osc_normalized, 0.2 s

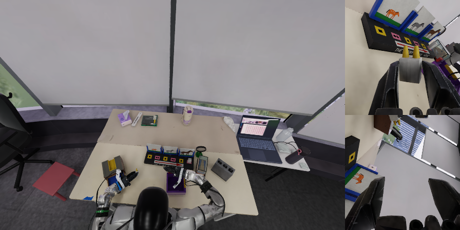R 273 -19 162, 23 97 -7, -41 16 90, 54. L 246 176 97, 76 -63 -16, -40 -65 65, 28. Camera -56 -62 1019, 67 3 -74, 8 -100 3

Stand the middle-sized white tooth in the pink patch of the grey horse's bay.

[-0.008, 0.024, 0.013, -0.050, -0.062, 0.078, -0.36, 0.073, -0.180, 0.066, -0.347, -0.029, -0.011, 1.00]
